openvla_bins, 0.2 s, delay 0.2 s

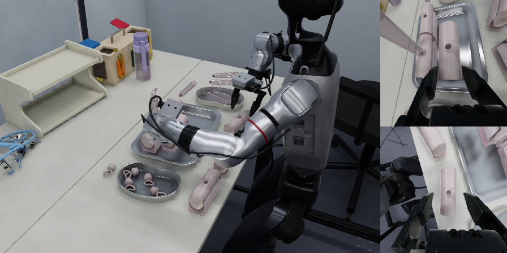R 160 -51 1183, -33 92 19, -76 -38 52, 61. L -57 26 1093, 14 17 98, 92 35 -19, 46. Camera 735, 0 -81 -58

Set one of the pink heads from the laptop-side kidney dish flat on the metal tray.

128 128 128 128 128 128 192 128 128 128 128 128 128 98
